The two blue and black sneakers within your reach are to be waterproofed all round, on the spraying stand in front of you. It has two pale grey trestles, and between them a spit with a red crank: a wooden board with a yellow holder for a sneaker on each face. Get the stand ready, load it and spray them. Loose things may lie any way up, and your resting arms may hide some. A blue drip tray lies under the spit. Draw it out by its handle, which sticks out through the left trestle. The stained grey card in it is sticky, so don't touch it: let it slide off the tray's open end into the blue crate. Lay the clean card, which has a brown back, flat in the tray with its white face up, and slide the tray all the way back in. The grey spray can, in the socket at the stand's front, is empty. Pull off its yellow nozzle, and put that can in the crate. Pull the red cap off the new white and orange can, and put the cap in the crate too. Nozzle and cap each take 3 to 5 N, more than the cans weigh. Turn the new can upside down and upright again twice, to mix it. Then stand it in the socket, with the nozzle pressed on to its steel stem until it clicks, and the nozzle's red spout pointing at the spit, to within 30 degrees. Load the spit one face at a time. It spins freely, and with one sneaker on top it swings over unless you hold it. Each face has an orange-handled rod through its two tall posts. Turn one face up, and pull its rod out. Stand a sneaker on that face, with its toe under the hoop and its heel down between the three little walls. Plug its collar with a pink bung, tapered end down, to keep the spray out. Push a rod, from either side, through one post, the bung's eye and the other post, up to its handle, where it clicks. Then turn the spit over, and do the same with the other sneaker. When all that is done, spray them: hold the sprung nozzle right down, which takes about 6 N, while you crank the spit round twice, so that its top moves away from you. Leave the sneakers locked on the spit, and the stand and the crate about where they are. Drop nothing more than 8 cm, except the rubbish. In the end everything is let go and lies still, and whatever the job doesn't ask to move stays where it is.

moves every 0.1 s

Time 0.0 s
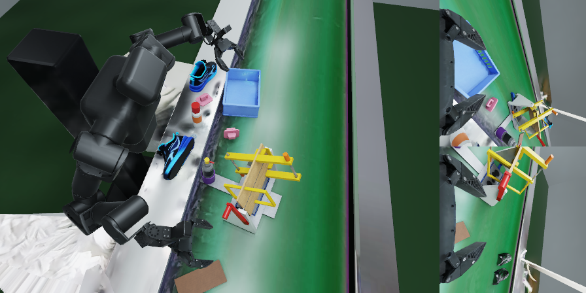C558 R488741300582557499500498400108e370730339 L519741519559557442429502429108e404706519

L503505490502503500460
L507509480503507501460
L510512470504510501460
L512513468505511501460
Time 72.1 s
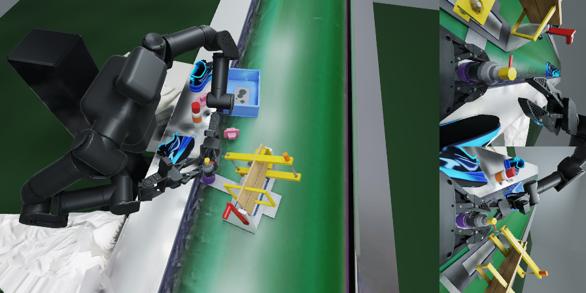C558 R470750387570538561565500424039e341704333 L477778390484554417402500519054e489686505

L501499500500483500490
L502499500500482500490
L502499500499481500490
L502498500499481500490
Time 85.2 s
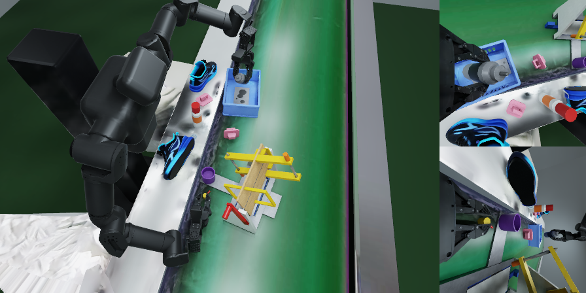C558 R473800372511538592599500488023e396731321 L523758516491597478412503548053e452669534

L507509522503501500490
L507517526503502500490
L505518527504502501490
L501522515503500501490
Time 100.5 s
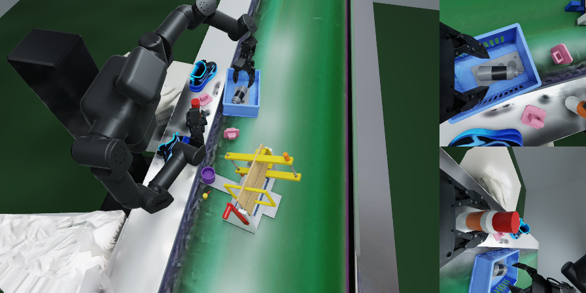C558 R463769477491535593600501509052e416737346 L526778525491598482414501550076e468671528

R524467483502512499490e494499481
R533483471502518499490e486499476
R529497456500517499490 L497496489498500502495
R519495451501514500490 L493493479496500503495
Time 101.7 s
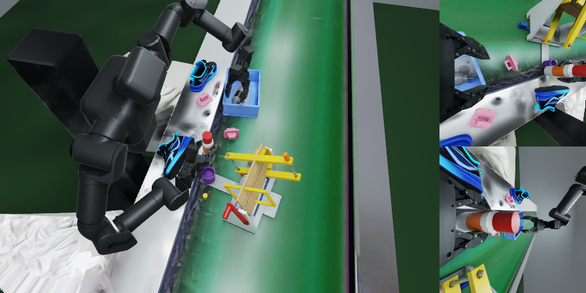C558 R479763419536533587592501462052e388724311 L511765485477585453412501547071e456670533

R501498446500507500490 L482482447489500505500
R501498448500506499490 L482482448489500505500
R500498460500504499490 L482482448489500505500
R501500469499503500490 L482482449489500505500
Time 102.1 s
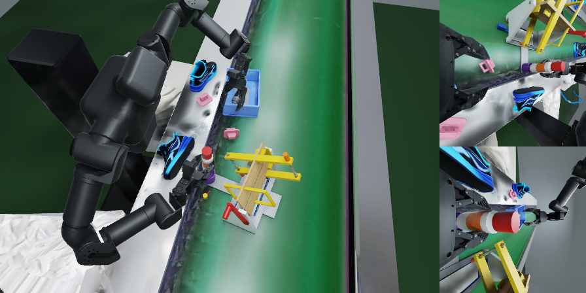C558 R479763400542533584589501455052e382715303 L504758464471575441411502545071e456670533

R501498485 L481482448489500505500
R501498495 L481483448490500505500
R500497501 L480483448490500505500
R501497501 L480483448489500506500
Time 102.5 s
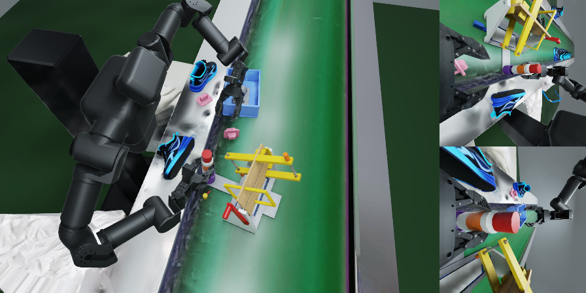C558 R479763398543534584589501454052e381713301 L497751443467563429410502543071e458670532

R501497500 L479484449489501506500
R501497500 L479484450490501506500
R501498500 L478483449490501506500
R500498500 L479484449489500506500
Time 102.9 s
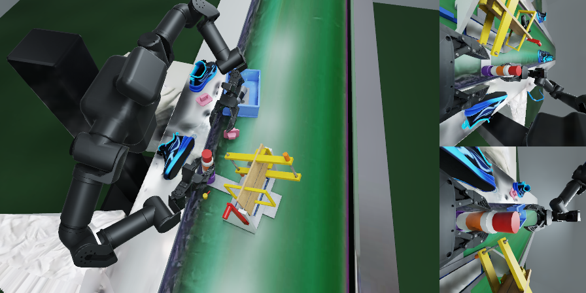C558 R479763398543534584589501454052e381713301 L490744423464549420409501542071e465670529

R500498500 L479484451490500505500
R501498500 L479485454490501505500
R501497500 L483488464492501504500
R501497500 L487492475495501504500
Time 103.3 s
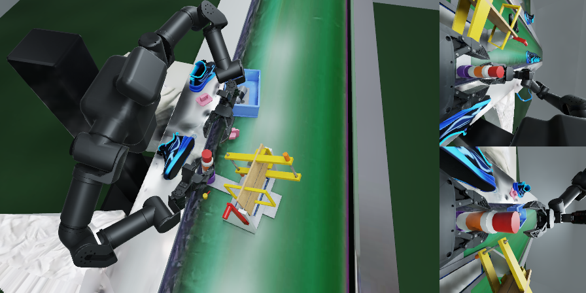C558 R479763398543534584589501454052e381713301 L483739407462536415409501541071e474671524

R501497501 L492495487497501502500
R501497501 L496497495
R501498501 L499499498
R501498501 L499499498
R501498500
R501498500
R501498500
R501498500
R501498501
R501498500
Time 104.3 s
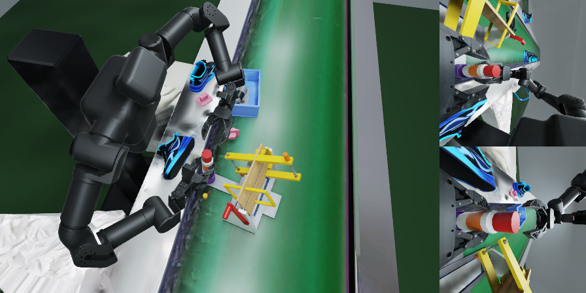C558 R479763398543534584589501454052e381713301 L482738404460534415409500542071e476671522

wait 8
L497504490501499501500
L494508481
L493506487
L494506489
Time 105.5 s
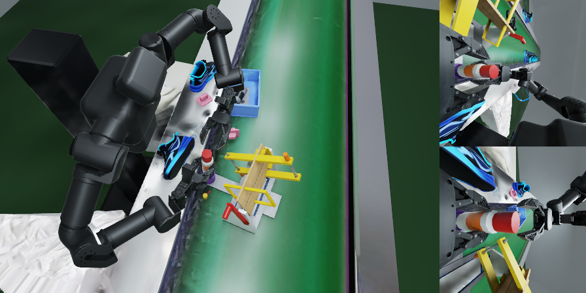C558 R480763398543533584589501454052e381713301 L480740399461534415409500541071e479672519

L495507487501499501500
L494507487
L495505490
L498503494
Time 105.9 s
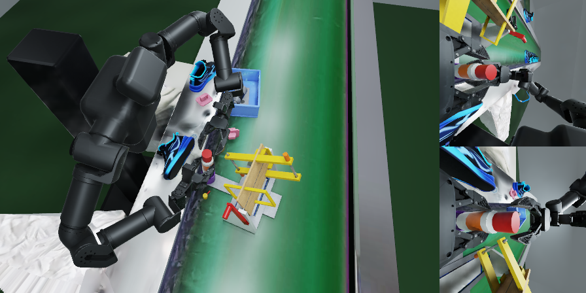C558 R480763398543533584589501454052e381713301 L478742394461535415409499541071e483673516

L498503495
L499503495
L498504495
L499503496
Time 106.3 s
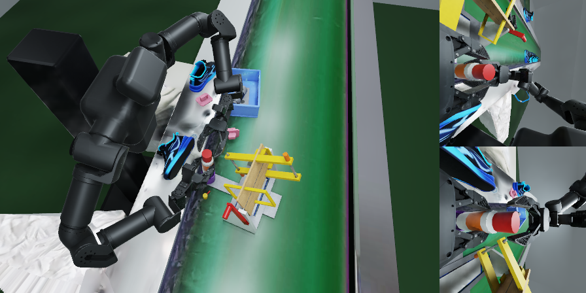C558 R480763398543533584589501454052e381713301 L477743392461535415409499541071e484674514

L499503496
L499503496
L499503497
L500503499501499500460
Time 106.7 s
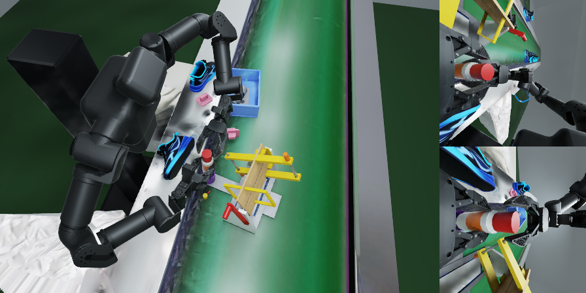C558 R480763398543533584589501454052e381713301 L476743390461535415409499541067e485674513

L501502500501499500460
L500500500501500501460
L501501501500500500460
L501501501500500500460
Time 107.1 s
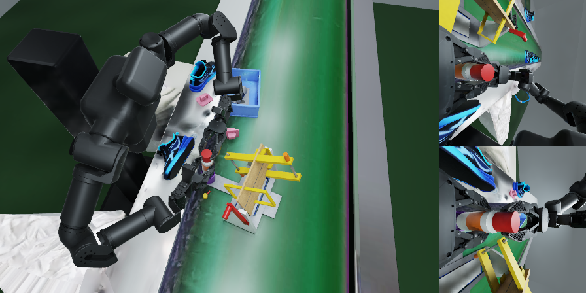C558 R479762398543533584589501454052e381713301 L476744390461535415409499541043e485674513

L501501501500500500460
hold
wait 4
L501491500
L501480500
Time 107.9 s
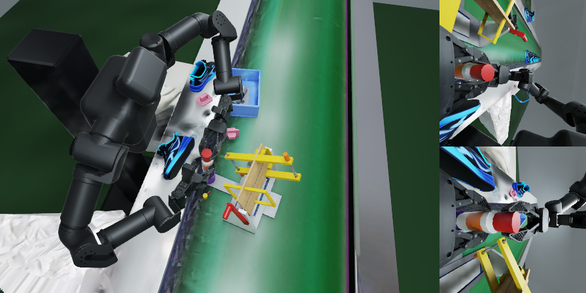C558 R480761398543533584589500455052e381713301 L476742391461536415409498541043e484673514

L501472500
R499506498 L501467499
L507482515501493501490
L513496531503486502490
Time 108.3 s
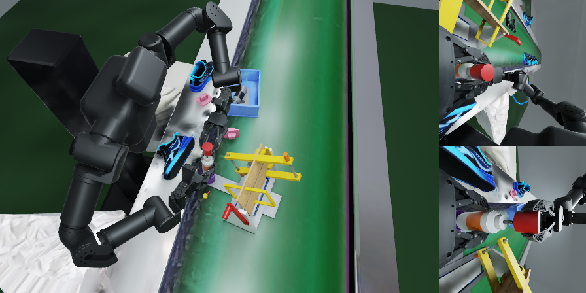C558 R480763398543534584589501454052e381713301 L479734395466536413406497535043e476670521

L517507545504480503490
L518509550504477503490
L519511553505476503490
L519510553504477503490
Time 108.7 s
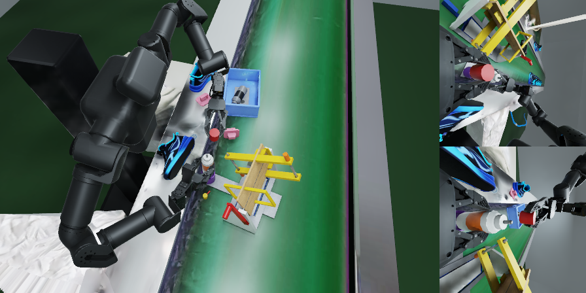C558 R480763398543534584589500454052e380713300 L487739415494542409400491503043e447672535

R496494491501500499490 L520509552504477503490
R493488481502500499490 L520510553505476503490
R489483467502501499490 L519510553504476503490
R485478459503500498490 L519511554504476503490
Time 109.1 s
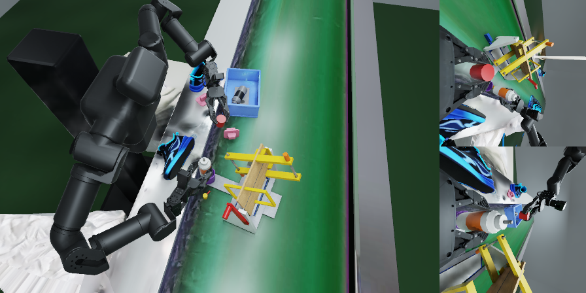C558 R476756389544529585589500454052e378704295 L495743437522548415406488469043e421672536

R483477454503500498490 L520512554505477504490
R483478452502500498490 L521511555505477504490
R484477450498500490490 L521511556505476503490
R486476449494500482490e515445479 L520512556505476503490
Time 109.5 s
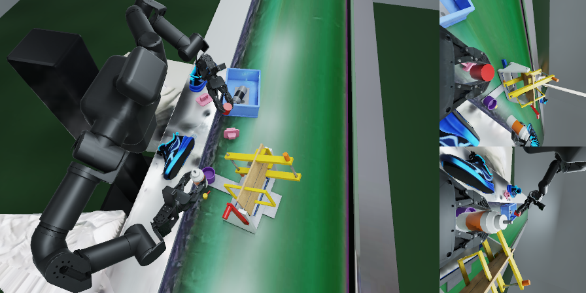C558 R471743370548521585588488453052e378684285 L504748459545555430422487439043e406671533

R493485463488499476490e505471491 L519512555505477503490
R500491476484499471490 L520512556505477503490
R509491484483500464490 L520511556505477503490
R514491488481501460490 L521511556505477503490
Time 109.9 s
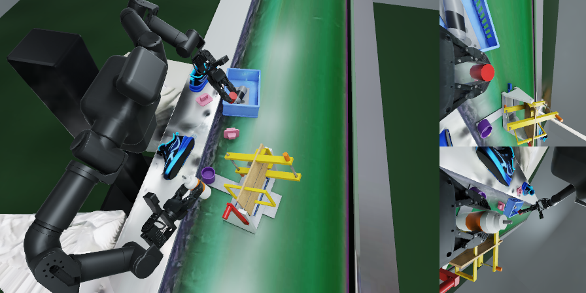C558 R470739362554518582572440465052e375683286 L512754482562562453447489416043e401672531

R518486490479502456490e465547532 L521510556505477503490
R518481490478502452490e468551539 L520510555505477502490e498516497
R516478489479503451490 L520510555505477502490e501518497
R513476491478503451490 L520511554505477503490
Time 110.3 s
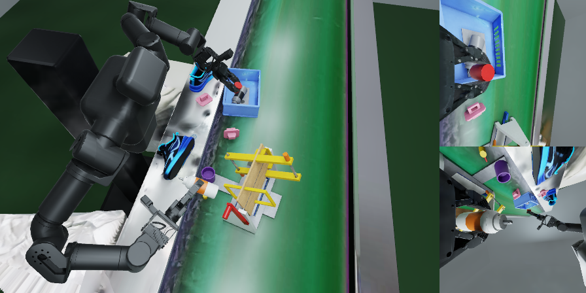C558 R473735360561507579524404490052e364699299 L520758502570567477475493403043e400676530

R509475495480503454490 L521511554505477503490
R506480496488502470490 L513506529502487501490
R503481497487502468490 L512507530502487501490
R498482499480501457490 L511523530502487502490
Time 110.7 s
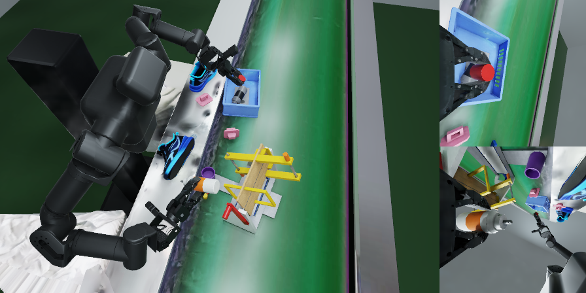C558 R473728359561493579464409519052e359711314 L526763521571571501503499400043e405682531

R495478503477501450490 L510537525502490501490
R491480505478501451490 L504537510501496501490
R488484507479500454490e494509523 L501531501
R489488506482500461490e499508516 L501516498500500500524e503511497
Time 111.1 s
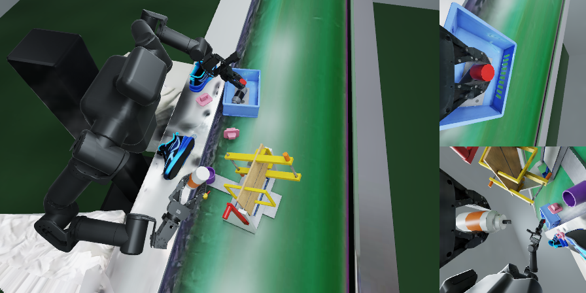C558 R469721361551481584418462542052e356716325 L528776526570571506509501400044e411687531

R491491505485500468490 L500506498500500500524e499507497
R495494503490501477490 L501499499500500499521
R497495501494501483490 L500500499499500500508
R499497500497501491490e501498494
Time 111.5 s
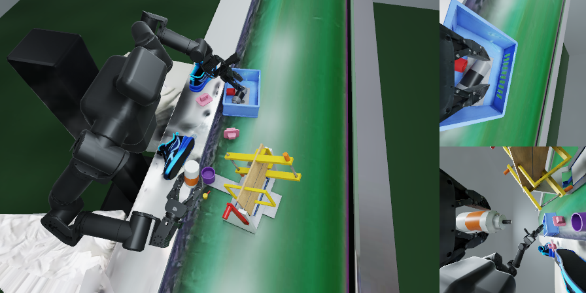C558 R467719363546479586411495546052e357719329 L528777526570571506508500400065e410689530

R501498499499501497490e500495490
R501502498503500507490
R505503497507500514490
R507504496512500522490
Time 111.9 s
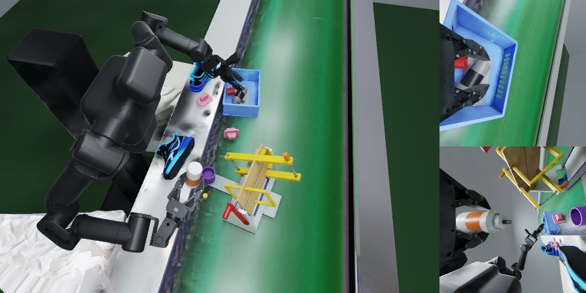C558 R468720362549479585413479545052e356716324 L528777525570571506509500400065e410689530

R509505495515500529490e497480472
R509509494518500538490e499474465
R509511494521499543490
R508513495522499545490
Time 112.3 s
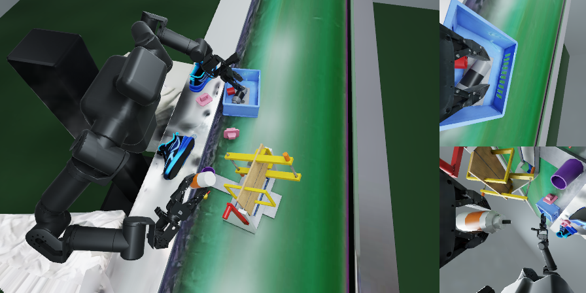C558 R473724360560486579443423529052e357708312 L528777526570571506509500400065e410689530

R509514494522499546490
R507515494522499546490e517480467
R505516494522500545490e519476466
R499520498523500547490
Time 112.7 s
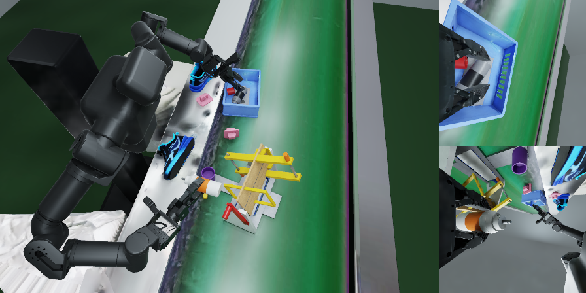C558 R475730359564501577506400496052e363699300 L528777526570571506509500400065e410689530

R495522500523500548490
R491521503523499548490
R489521504523499548490
R485520506522499548490
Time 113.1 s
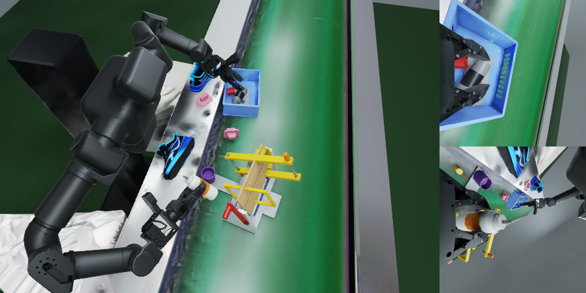C558 R473736360558514580566434464052e373685288 L528777526570571506509500400065e410689530

R483519507521499547490
R483515508518498540490
R484513507516498534490
R489509505511499524490e505493498
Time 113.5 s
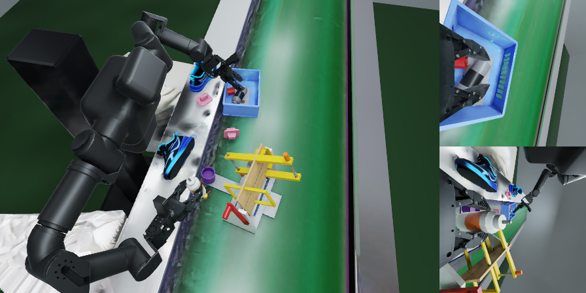C558 R468741362547521586588488454052e383673281 L528777526570571506509500400065e410689530

R492506504507499516490e494500502
R498501501504501508490
hold
hold
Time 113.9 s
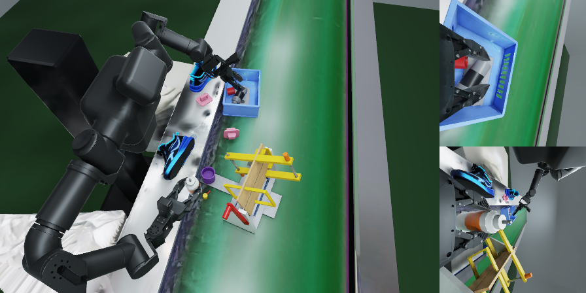C558 R466741363545521587589500454052e381674282 L528777526570571506509500400065e410689530

hold
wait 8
R502499499496500493490
R504497498493500486490
R508494496489500476490e499507501
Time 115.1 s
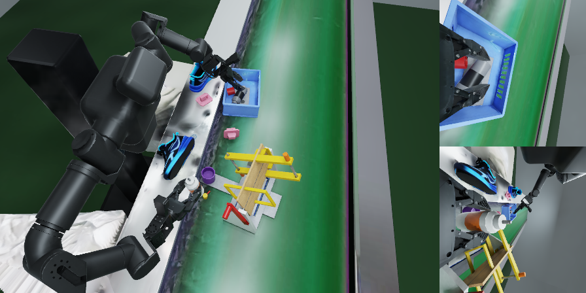C558 R467741363548521585587483454052e380675282 L528777526570571506509500400065e410689530

R511493494485499469490
R514489493481500461490
R517486492479501455490
R517483491478501452490e463550534
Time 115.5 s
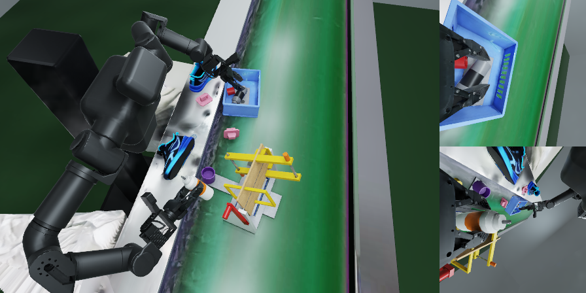C558 R470738361557516581562427471052e371687289 L528777526570571506509500400065e410689530

R518481491478502451490e469554540
R517478491479503451490
R513476493478502451490
R507475496480501455490
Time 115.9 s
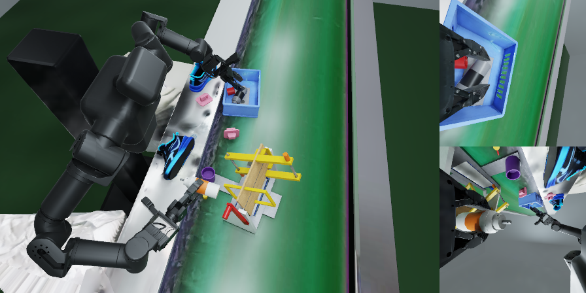C558 R474732359563501578499400502052e362705305 L528777526570571506509500400065e410689530

R504481498488501471490
R502481500486501468490
R497482502480500457490
R493478504477500450490
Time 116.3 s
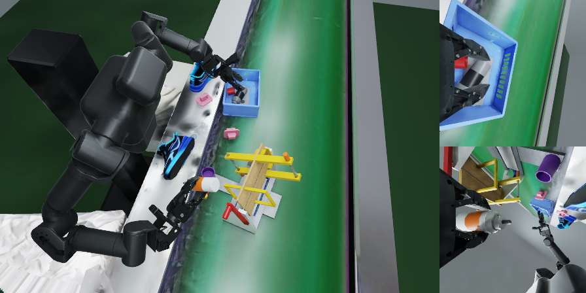C558 R473726359560489579449419528052e358713317 L528777526570571506509500400065e410689530

R489481507477500451490
R487484509479500454490
R489488508483500462490
R491491507485500468490e503507510
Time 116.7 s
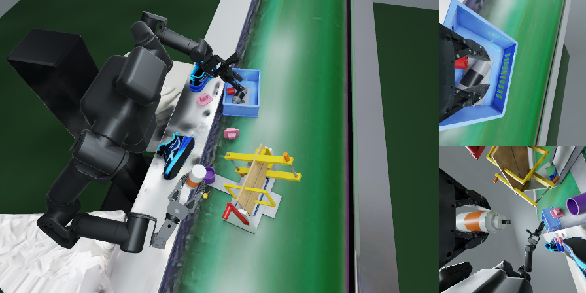C558 R469720361550480584414475545052e356718328 L528777526570571506509500400065e410689530

R494494505489500476490e504503500
R494496504493499483490
R497498502496499492490
hold
